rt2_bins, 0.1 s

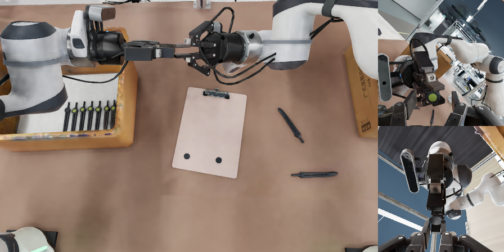R 493 42 353, -37 83 42, -71 4 -70, 20. L 494 63 354, 2 -100 -8, -70 -7 71, 57. Camera 134 -24 853, 33 7 -94, 4 -100 -6

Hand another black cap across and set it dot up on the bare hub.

0 128 128 128 128 128 128 255 128 128 128 128 128 128 104
